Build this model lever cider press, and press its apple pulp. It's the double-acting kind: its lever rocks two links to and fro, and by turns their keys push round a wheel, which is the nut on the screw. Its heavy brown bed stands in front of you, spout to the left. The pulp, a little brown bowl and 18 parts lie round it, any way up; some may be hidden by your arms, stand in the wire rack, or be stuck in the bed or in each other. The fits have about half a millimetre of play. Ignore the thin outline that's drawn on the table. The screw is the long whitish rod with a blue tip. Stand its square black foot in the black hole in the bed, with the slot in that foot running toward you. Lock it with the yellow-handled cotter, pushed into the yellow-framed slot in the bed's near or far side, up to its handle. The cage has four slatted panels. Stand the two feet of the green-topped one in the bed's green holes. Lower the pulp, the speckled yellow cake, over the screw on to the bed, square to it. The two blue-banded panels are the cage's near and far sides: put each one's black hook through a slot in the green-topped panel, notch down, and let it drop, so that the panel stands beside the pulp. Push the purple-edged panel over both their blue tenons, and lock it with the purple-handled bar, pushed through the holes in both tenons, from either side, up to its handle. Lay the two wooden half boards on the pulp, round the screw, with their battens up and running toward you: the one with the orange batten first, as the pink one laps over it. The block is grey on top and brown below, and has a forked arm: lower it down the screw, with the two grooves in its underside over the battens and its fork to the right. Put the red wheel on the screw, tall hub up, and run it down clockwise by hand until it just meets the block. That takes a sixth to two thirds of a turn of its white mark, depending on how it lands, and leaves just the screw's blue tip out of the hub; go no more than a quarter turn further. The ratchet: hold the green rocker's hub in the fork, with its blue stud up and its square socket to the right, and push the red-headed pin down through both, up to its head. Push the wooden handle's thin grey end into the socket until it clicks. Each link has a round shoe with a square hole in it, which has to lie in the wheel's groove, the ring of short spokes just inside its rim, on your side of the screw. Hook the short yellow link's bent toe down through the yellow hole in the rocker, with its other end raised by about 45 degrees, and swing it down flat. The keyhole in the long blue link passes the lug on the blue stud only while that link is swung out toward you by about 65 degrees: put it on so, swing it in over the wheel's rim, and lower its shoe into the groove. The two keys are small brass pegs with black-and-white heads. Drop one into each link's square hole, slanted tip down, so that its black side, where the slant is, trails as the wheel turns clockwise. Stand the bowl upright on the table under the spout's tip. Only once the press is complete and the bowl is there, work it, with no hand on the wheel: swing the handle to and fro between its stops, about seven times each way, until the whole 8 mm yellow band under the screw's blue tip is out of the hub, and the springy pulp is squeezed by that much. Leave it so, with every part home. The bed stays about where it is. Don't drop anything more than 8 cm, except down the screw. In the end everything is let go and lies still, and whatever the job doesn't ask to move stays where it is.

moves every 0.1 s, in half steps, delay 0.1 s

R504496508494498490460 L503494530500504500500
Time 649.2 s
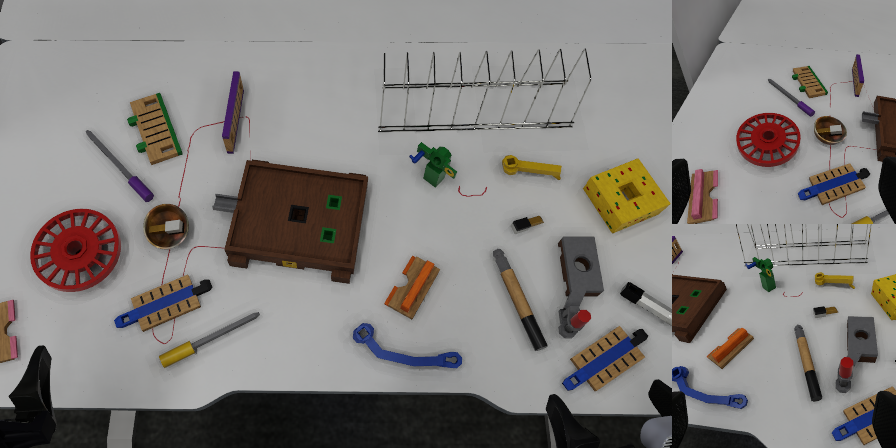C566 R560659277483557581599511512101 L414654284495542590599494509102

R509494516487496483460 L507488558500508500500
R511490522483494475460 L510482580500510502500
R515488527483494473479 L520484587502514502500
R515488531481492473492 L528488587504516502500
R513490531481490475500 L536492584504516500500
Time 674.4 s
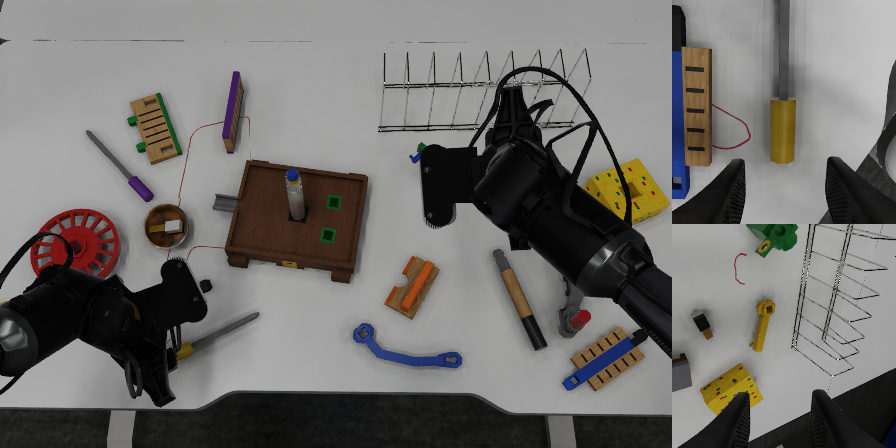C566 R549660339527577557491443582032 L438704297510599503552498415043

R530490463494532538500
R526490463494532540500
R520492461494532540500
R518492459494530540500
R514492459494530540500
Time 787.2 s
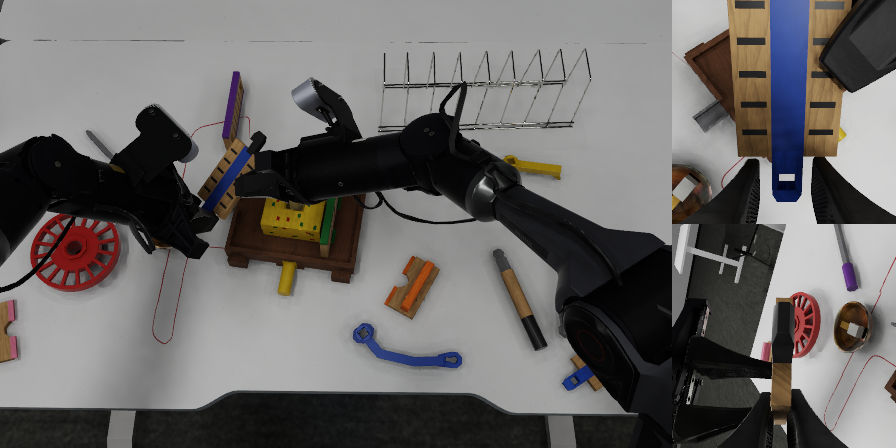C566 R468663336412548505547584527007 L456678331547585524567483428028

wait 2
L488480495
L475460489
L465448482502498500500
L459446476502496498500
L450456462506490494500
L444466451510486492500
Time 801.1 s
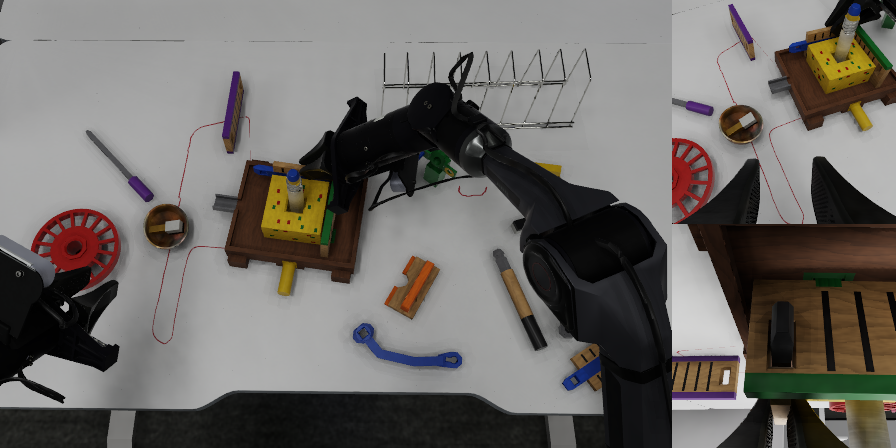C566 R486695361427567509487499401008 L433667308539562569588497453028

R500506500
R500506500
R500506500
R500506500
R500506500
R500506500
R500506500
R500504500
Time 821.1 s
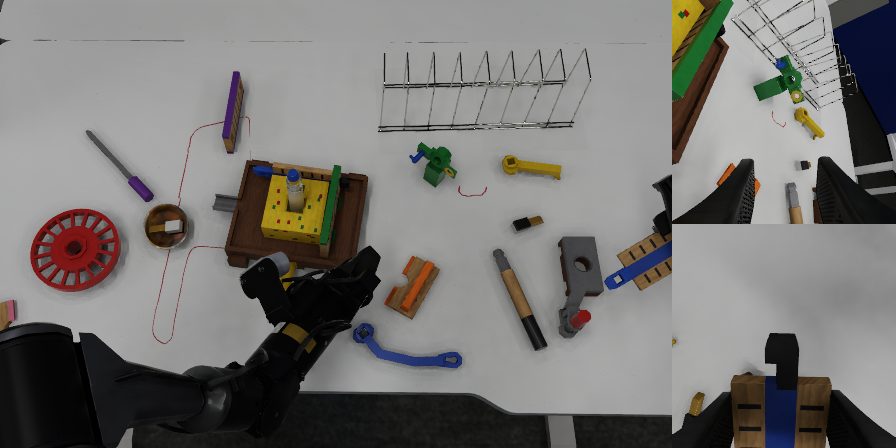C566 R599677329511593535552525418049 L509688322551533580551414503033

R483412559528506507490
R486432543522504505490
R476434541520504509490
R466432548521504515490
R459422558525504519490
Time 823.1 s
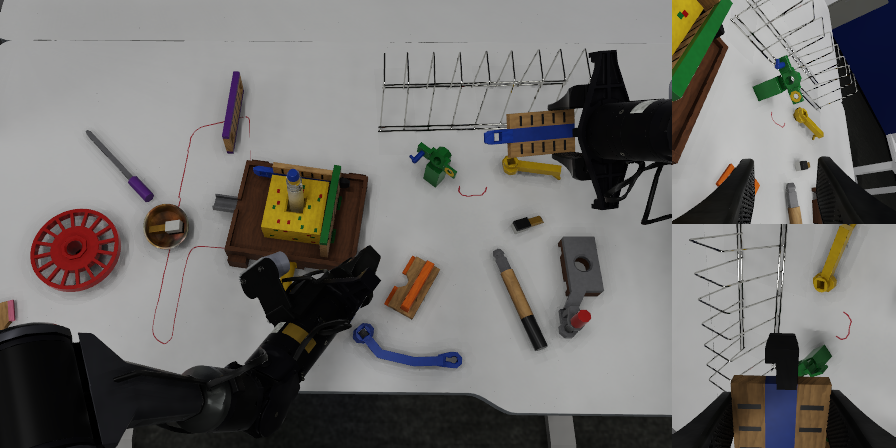C566 R561661355470582548509552415049 L509688322551533580551414503033

R430516493483504527490
R427522487481504527490
R425528483477504527490
R431528481477504525490
R431534475473504523490
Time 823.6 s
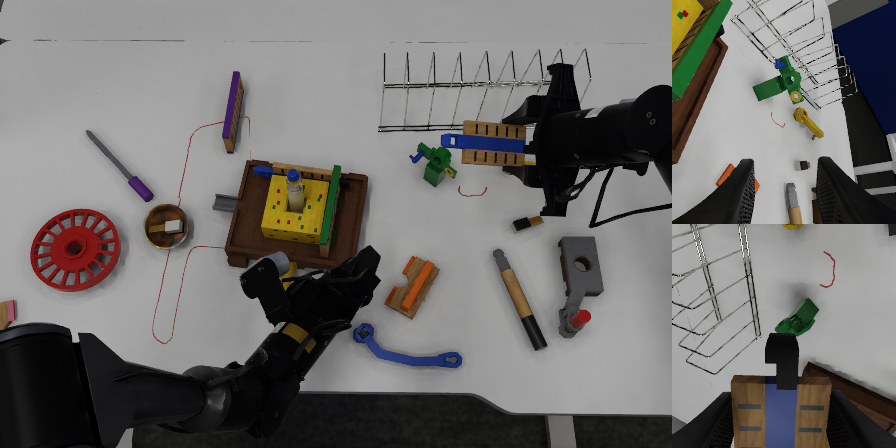C566 R548667354459583538497541409049 L509688322551533580551414503033

R429538471471504523490
R437532473473504521490
R437536469471504521490
R436542465469506519490
R442536467471504517490
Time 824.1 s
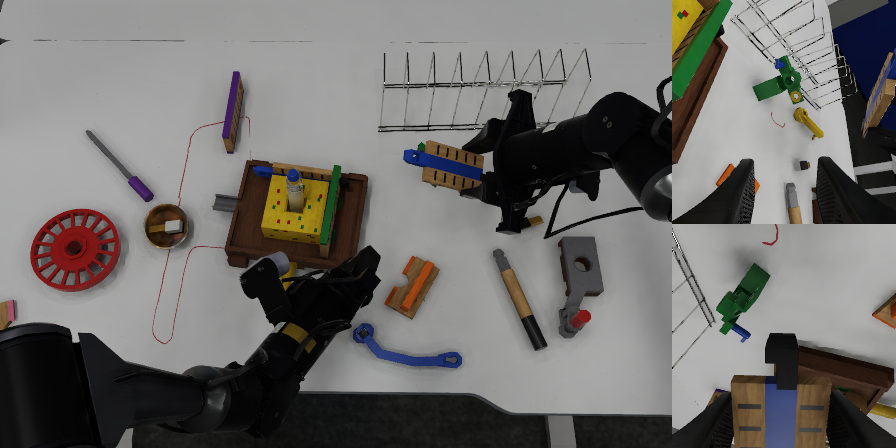C566 R537677349450583525489523403049 L509688322551533580551414503033

R444540463469506515490
R448542460469506515490
R450540460469506513490
R460536462472504511490
R468528467476502509490
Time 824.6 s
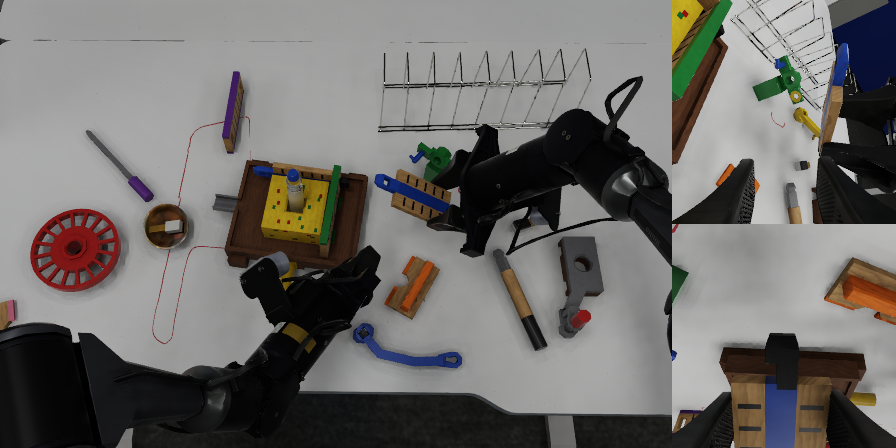C566 R529688343445583511483502401049 L509688322551533580551414503033

R475522471480502507490
R479518475484500507490
R481512477486500505490
R481508481488500505490
R481506481488500505490
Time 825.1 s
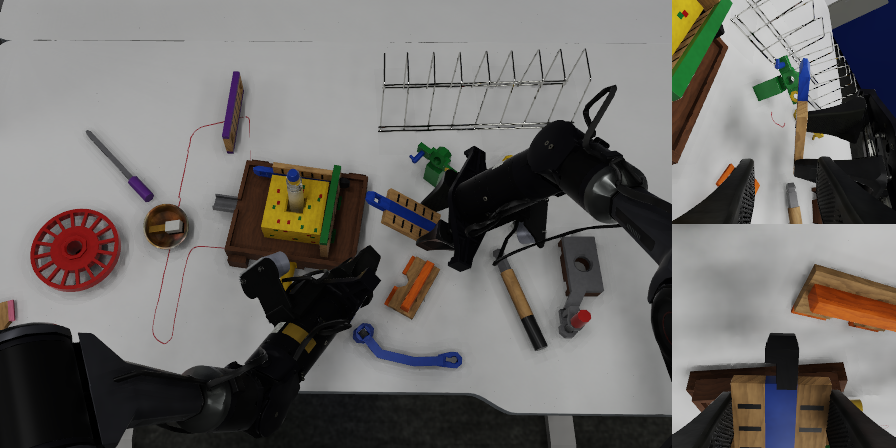C566 R526694339444583504482492402049 L509688322551533580551414503033

R483506481488500507490
R483506481488500507490
R483504483490500506490
R485498487494498504490
R487494489496498504490
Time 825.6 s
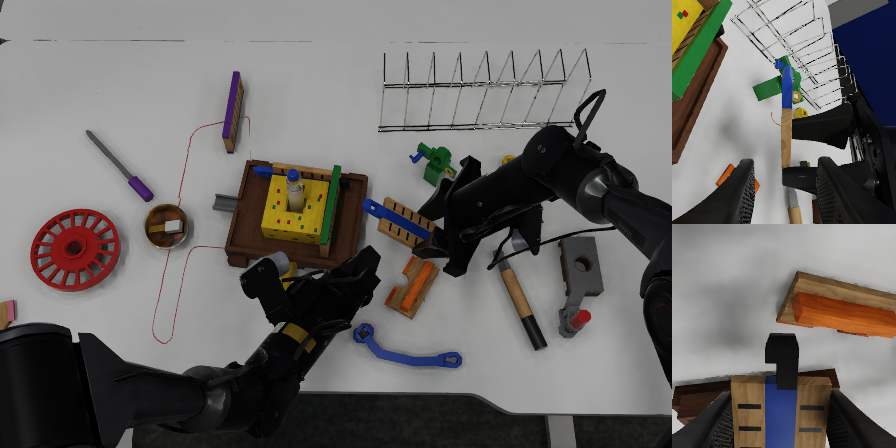C566 R525697337443582500481487403049 L509688322551533580551414503033

R488492491496498504490
R488492491496500504490
R488492491496500504490
R490494492
R494494496
R498496498
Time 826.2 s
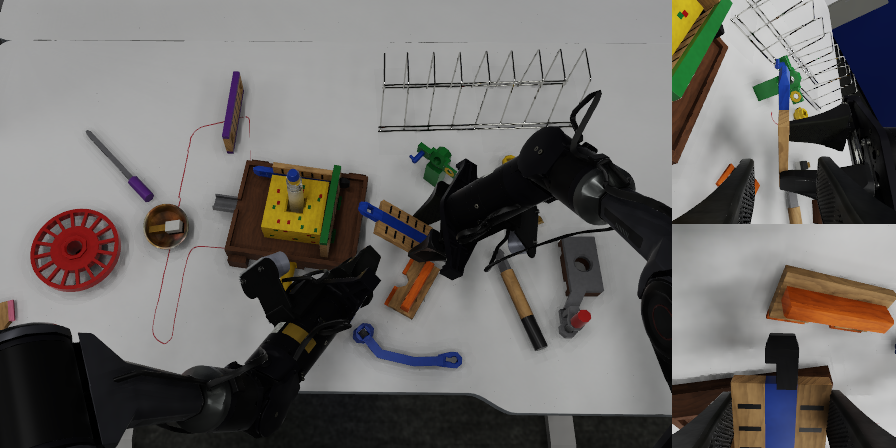C566 R524697336442582498481485403049 L509688322551533580551414503033

hold
hold
hold
L509508518
L513512531502498498500
L518514533
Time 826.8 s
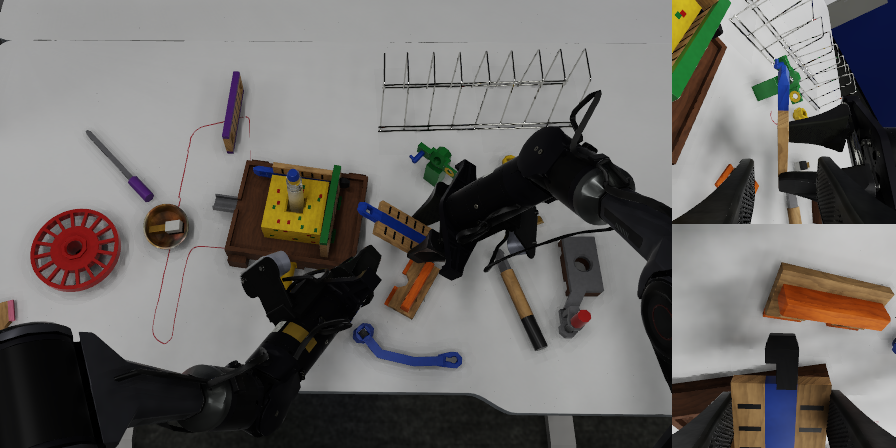C566 R523697335442581498481484403049 L510688323551532580551414503033

L517514531
L517510527
L517510523
L513510515
L511512512
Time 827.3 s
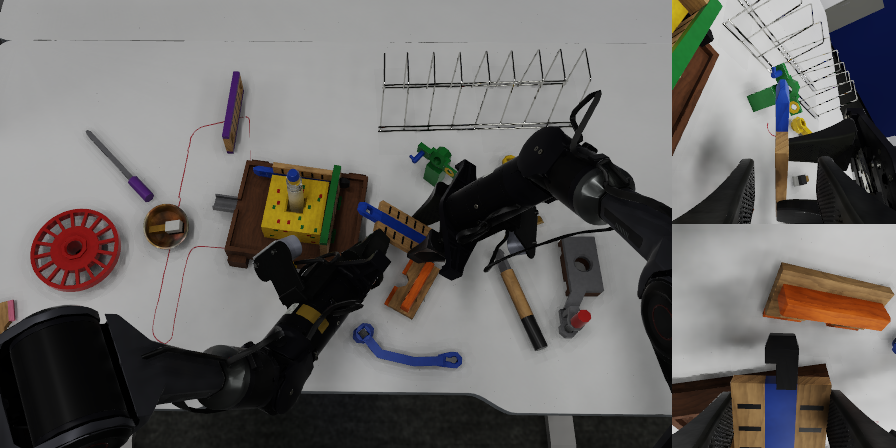C566 R523697335442581498481484403049 L513690329551531581550413502033

L511512514
L513512515
L513512515
L511512514
L508510508
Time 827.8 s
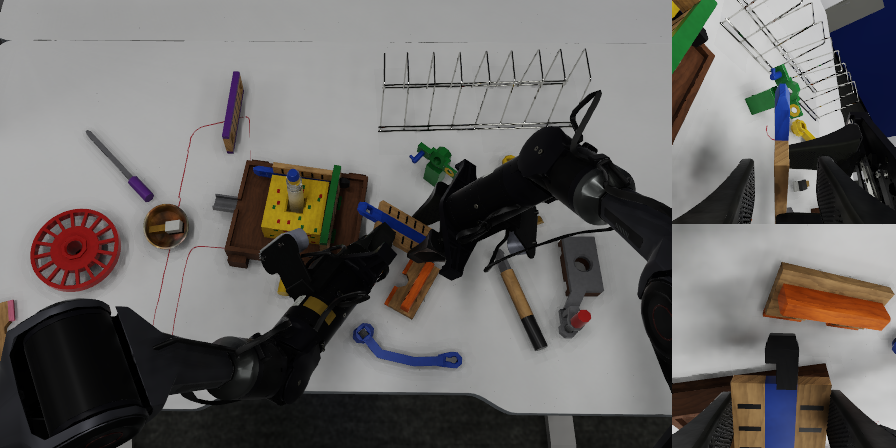C566 R523696335442581498481484403049 L515691332551531581550413502033

L506508506
L504508502
L502508502
L502508502
L502508502
L502506502
L502504502
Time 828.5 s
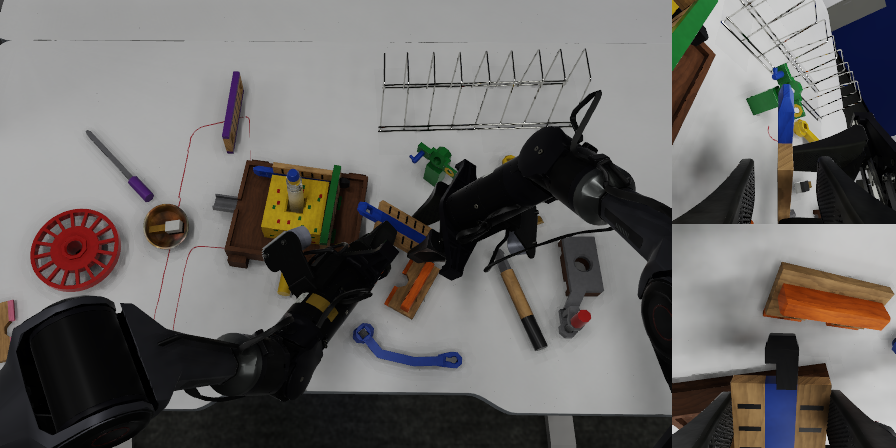C566 R523696335442581498481484403049 L515691332551531580550413502033

hold
hold
hold
L500500500500500500467
L500500500500500500467
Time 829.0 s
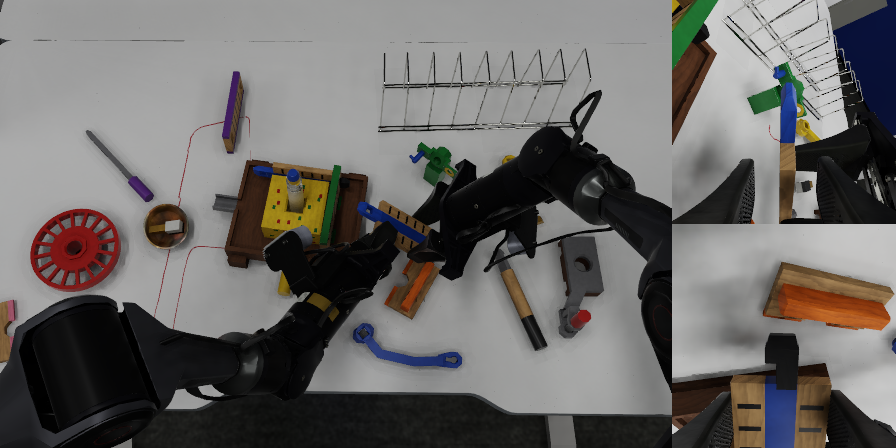C566 R523696335442581498481484403049 L515692332551532580550413503026

L500500500500500500482
L500500500500500500493
L500500500500500500494
L500500500500500500494
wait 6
R500500500500500500514
R500500500500500500513
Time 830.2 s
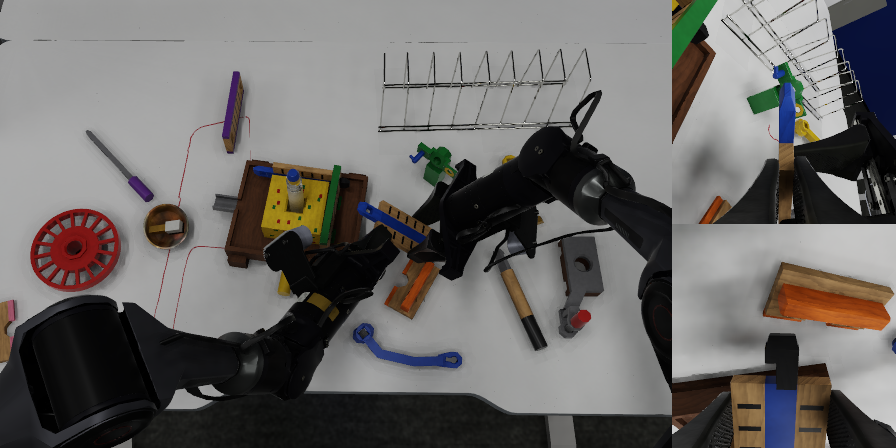C566 R524696335442581498481484403050 L515692332551532580550413503008

R500500500500500500510
hold
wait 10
R514480499
R528458501
R538442496504496498500
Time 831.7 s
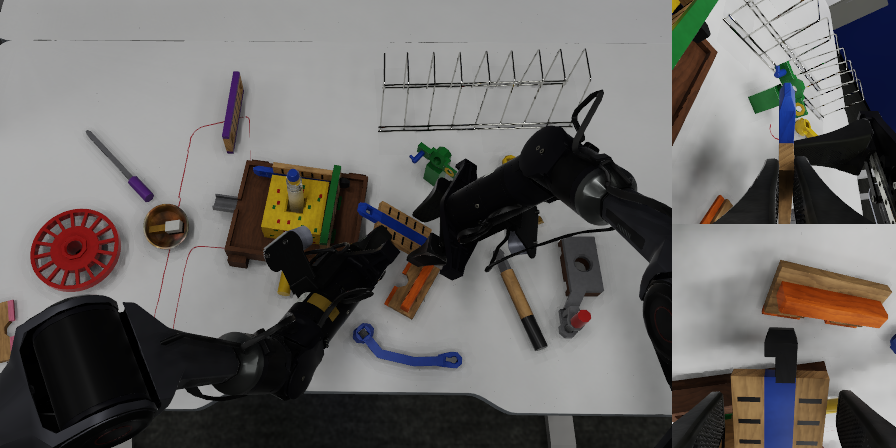C566 R524694335441581498481484403061 L515692332551532580550414503008

R546436496510492494500
R540448488522484489500
R533458480529478485500
R527470475533474480500
R525478477535472478500
